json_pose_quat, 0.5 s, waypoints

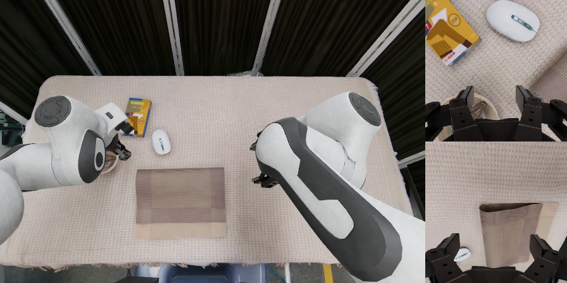R 440 -145 212, -3 37 -93, -100 -5 1, 85. L 502 268 120, 16 -3 -99, -67 -74 -8, 52. Camera 243 -24 842, 38 0 -93, 5 -100 2
{"right": {"position": [0.440, -0.145, 0.212], "rotation": [0.127, -0.712, 0.676, 0.140], "gripper": 0.085}, "left": {"position": [0.502, 0.268, 0.120], "rotation": [0.013, -0.930, 0.360, -0.079], "gripper": 0.052}}

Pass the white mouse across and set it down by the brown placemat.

{"right": {"rotation": [0.128, -0.712, 0.676, 0.140]}, "left": {"position": [0.514, 0.203, 0.106], "rotation": [0.027, -0.989, 0.062, -0.132], "gripper": 0.085}}
